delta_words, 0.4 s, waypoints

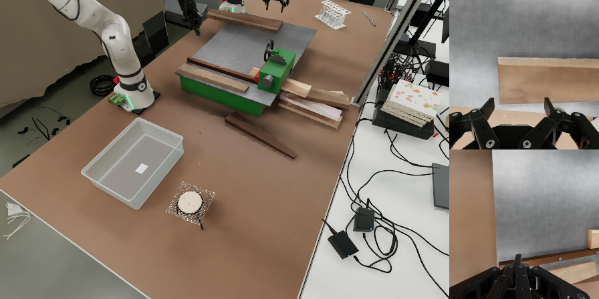R -142 635 1205, 27 95 -15, 84 -31 -45, 0. L 287 677 1526, 0 100 1, -91 0 40, 87. Camera 868, -1 80 60, 100 1 0

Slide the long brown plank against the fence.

R right 0 open 1 L left 100 down 29 away 92 tipaway 13 ccw 2 tipright 6 open 1
